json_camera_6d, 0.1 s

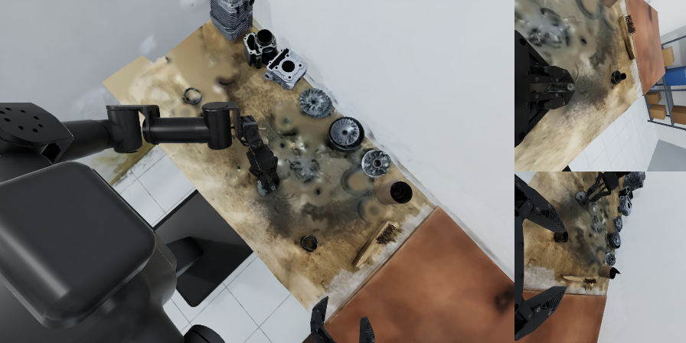R 234 347 635, 37 -60 71, 89 44 -8, 103. L 54 56 850, 32 76 57, -91 41 -3, 13. Camera 912, 1 -18 -98
{"right": {"position": [0.234, 0.347, 0.635], "rotation": [0.263, -0.663, -0.701, 0.893, 0.443, -0.084], "gripper": 0.103}, "left": {"position": [0.054, 0.056, 0.850], "rotation": [0.252, 0.510, -0.822, -0.912, 0.409, -0.026], "gripper": 0.013}}

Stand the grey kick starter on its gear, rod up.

{"right": {"position": [0.234, 0.347, 0.635], "rotation": [0.263, -0.663, -0.701, 0.893, 0.443, -0.084], "gripper": 0.103}, "left": {"position": [0.047, 0.044, 0.861], "rotation": [0.250, 0.460, -0.852, -0.907, 0.419, -0.040], "gripper": 0.040}}
